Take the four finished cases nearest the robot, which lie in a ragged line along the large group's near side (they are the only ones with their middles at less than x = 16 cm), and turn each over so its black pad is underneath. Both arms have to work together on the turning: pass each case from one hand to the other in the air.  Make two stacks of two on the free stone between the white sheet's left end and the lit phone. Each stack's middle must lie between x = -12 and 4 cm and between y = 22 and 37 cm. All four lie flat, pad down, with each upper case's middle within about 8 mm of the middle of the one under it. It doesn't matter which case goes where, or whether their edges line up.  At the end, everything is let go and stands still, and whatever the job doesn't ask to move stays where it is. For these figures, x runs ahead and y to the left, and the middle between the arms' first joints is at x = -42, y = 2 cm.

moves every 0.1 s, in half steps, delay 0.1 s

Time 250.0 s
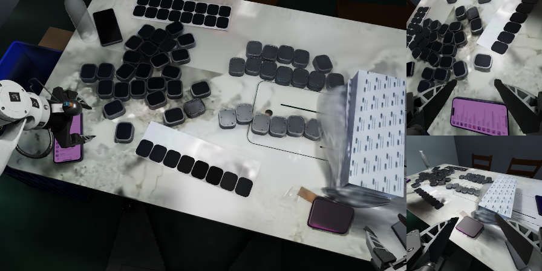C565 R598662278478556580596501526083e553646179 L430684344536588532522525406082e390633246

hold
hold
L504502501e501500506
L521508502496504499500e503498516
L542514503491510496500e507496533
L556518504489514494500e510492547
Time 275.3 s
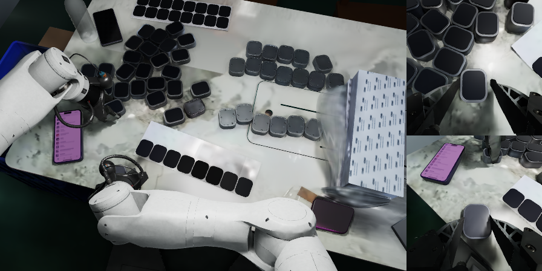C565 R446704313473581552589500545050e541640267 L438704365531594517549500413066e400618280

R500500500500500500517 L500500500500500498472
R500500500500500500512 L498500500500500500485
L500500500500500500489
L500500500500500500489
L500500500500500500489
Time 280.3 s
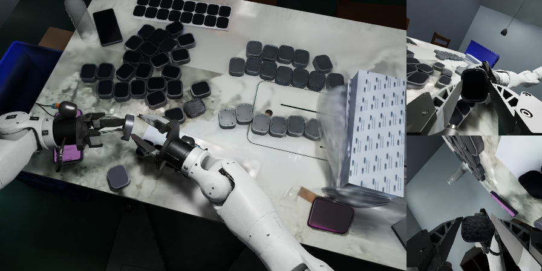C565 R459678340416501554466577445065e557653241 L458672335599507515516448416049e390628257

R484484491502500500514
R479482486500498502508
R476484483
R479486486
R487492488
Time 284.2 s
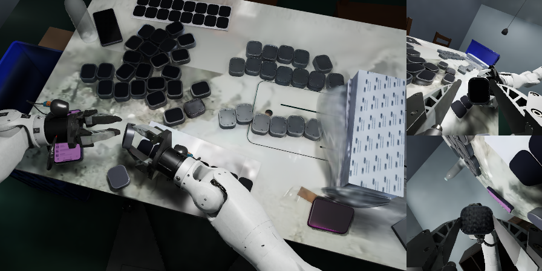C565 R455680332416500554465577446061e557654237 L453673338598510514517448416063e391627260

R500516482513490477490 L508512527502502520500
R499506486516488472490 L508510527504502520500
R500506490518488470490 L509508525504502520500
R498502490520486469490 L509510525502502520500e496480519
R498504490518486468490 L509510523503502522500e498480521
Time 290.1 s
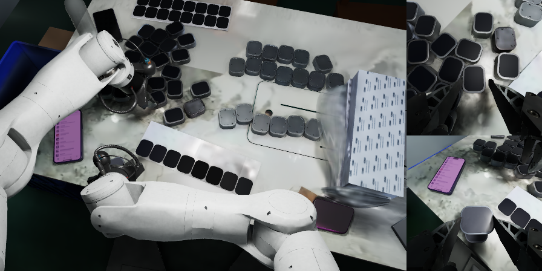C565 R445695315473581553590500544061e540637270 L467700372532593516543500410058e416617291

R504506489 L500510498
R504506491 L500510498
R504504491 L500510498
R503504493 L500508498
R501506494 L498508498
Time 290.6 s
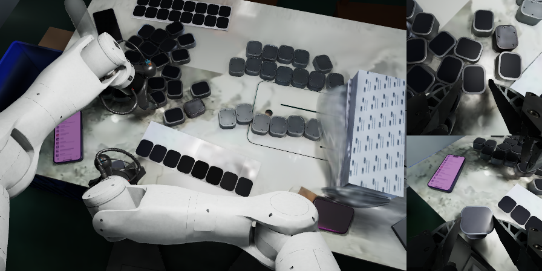C565 R445696314473581553590500544061e541637269 L467701372532593516543500410058e417618291

R501508494 L498510498
R503510493 L499512496
R503512495 L499512496
R503512495 L500510498
R503510495 L498510498
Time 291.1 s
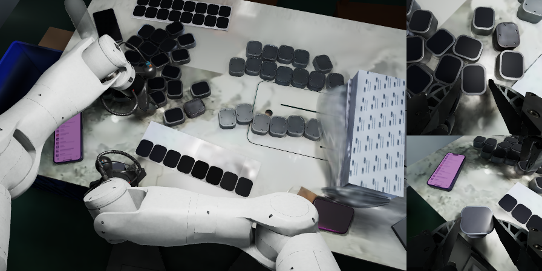C565 R446697313473580553590500544061e541638269 L467703372532593516543500410058e418618291

R501508496 L500508498
R501506496 L500506498
R501504496 L500504498
R499502496 L498504498
R499502496 L498504498
R499502496 L498504498
hold
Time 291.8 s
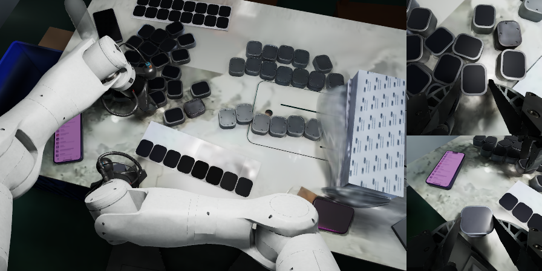C565 R446698313474581553590500544061e541638268 L466704372532593515543500410058e418619291

hold
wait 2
R500502500500500498517 L500500498500500500480
R500502500500500498517 L500500498500500500480
R500500500500498500512 L500500500500500500489
L498500500500500500489
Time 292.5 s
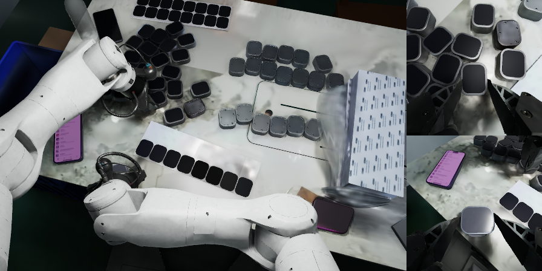C565 R446699313473581552589501545076e541638268 L467704372533593515543500410049e418619291

L498500500500500500489
hold
hold
R502488500 L500488500
R503478495 L500476500
R503474497497504505500 L502466502
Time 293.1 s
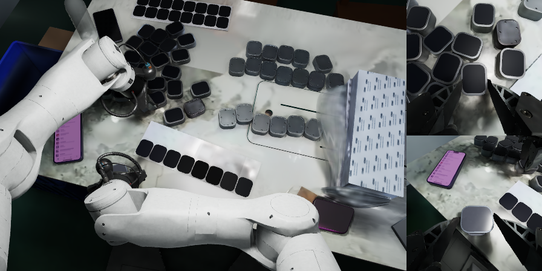C565 R446697312474581553589500545076e543638268 L466702372532594515543500410049e417618291

R504474499494504510500 L503466503
R510480506490508521500 L499468496
R515486511486512530500 L498472490
R519494512482514530500 L494476483499500488490
R517494513480514533500 L493482479497498476490
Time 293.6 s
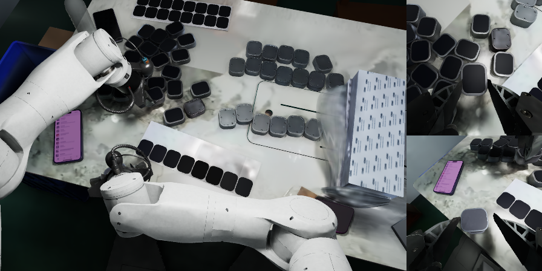C565 R449692313462580547590521537076e551639266 L466695370535592515543498410049e411617289

R517494515482514532500 L487488476496498474490
R520496516482516530500 L490490473497498476490
R517496515482514530500 L490490473497498476490
R518496517482514532500 L490490473498498474490
R518496517482516532500 L490490473496498474490
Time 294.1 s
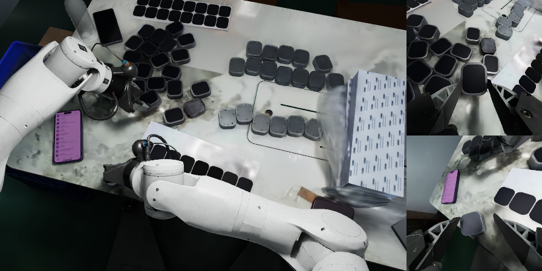C565 R452691317444573539583552521076e562641260 L463692364556582514543486411049e403618282

R518496517482516530500 L490492472497498476490
R518498519482514530500 L491490475497498476490
R519498521482514530500 L490492473497498476490
R521500520482516530500 L491492475497498476490
R519498521484516530500 L490492472496498474490
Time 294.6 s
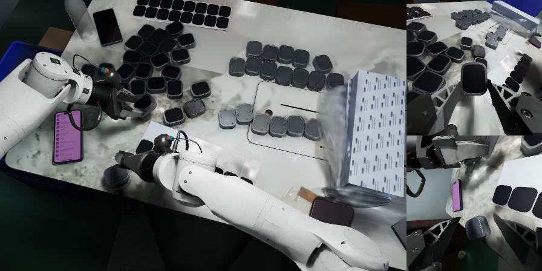C565 R455689321429560536565576502076e568643254 L461689357572568513539475411049e397620275

R521498520482514530500 L490490473496496474490
R519498521482514530500 L488492474495496477490
R519498521482514530500 L490490473497498476490
R516498519482514530500 L493490475497498476490
R519498521482516529500 L493490475497498476490
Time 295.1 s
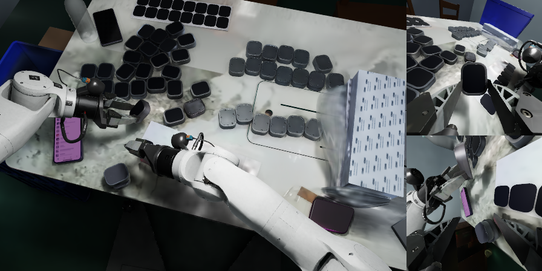C565 R458687326418544537540590482076e570645248 L459686351586550513534464413049e394623270

R517498521482514530500 L493490475497498476490
R515496521482514530500 L491490475497498476490
R513496522482514530500 L493488475497498476490
R511492520482514530500 L497488476496498474490
R511494520484514528500 L497488476497498476490
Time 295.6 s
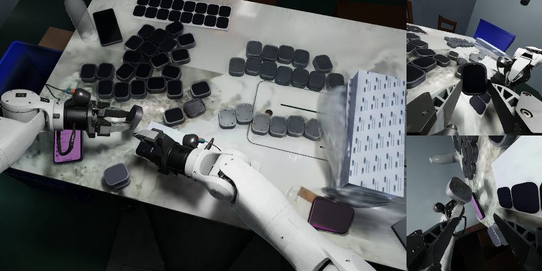C565 R461685331413526541510593464076e568648244 L457683344595530513526455414049e394626266

R507496513489508517500 L499494486499498486490
R504498511489508517500 L499492488499498486490
R503490516488510521500 L501486485498500482490
R504496511490510519500 L501490485499500484490
R503492514487512523500 L501486485498498482490
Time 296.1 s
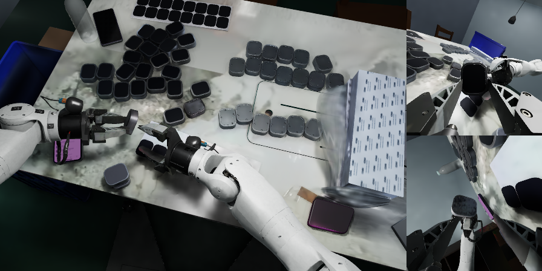C565 R462683334412514546491589455076e564650242 L456680340598517514520451415049e394628263

R501490516482512530500 L500482482498498480490
R498486519484512530500 L501484477499498488490
R498488519486514528500 L502482479
R493486516489508517500 L500480480
R491486514495504505500 L500478480
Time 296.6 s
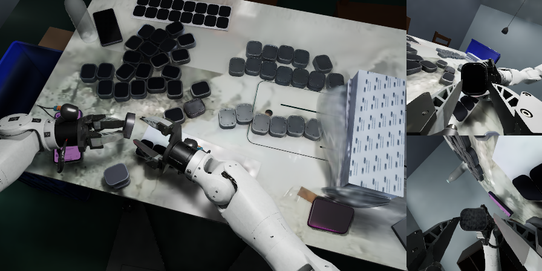C565 R460679337415501553467577446076e560653241 L456676335599508515517449416049e392629260

R497488513 L501486487
R499492506 L501496496
R503498503
R503498503
R503498503
R503498503
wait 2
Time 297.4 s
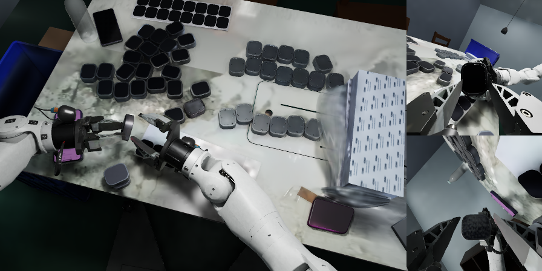C565 R460677339416500554466577446076e558653241 L457674334599508515517449416049e390627257

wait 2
R491494496
R482486494
R475482489
R474484485
R478490484
R485496489
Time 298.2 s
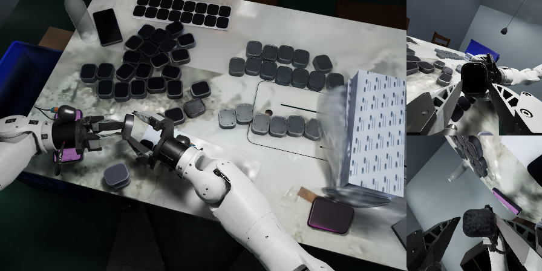C565 R456673338416500554465577446076e558653241 L457674334599508515517449416049e390627257

R492502493
R497504495
R497504495
R497504495
R497504495
R497504497
hold
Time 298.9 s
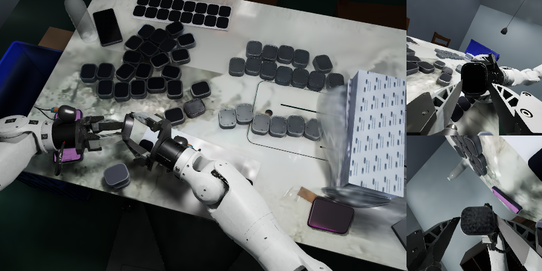C565 R455673337416500554466577446076e557653240 L457674334599508515517449416049e390627257

hold
R500500498500500500472
R500500500500500500472
R500500500500500500485
R500500500500500500489
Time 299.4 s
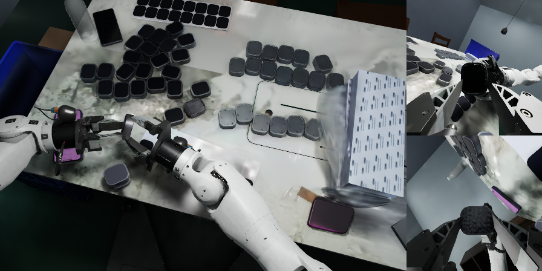C565 R455673337416500554466577446061e557653240 L457674334599508515517449416049e390627257

R500500500500500500489
R500500500500500500489
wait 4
L500500500500500498518
L500500500500500498518
L500500500500502500513
hold
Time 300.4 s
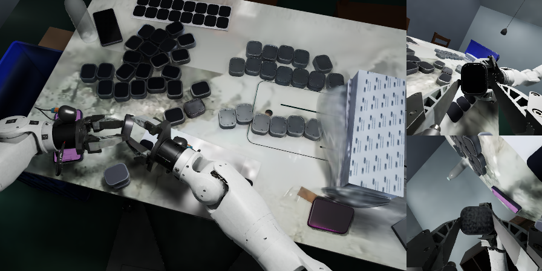C565 R455673337416500554466577446061e557653240 L457674334599507514516448416066e390628258

hold
hold
hold
R501510496 L487500497
R500518490 L477498497
R499526484 L472496502
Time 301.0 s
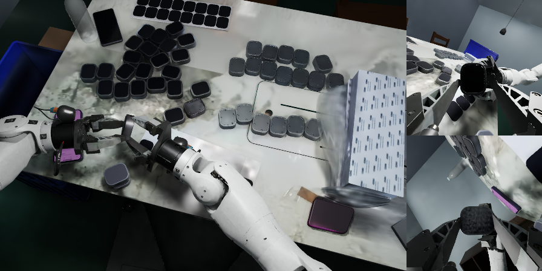C565 R455674337416500554466577446061e557653240 L455674333599507513515448416066e390628258

R498526482 L473494506
R496524482 L485492517
R494522483500498498490 L498494527
R492520481507492486490 L510496528
R492520483515488474490 L514498528
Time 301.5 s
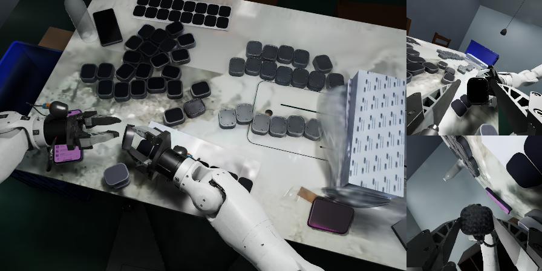C565 R454682332415503552471579447061e557654239 L452674337599508514516448416066e392628261

R494512489518488470490 L518498525
R490506490518488470490 L518498525
R487504488518486470490 L518500525502500510500
R487504488518486470490 L518502525504502518500
R486502491518488470490 L517500523505504522500e490472519
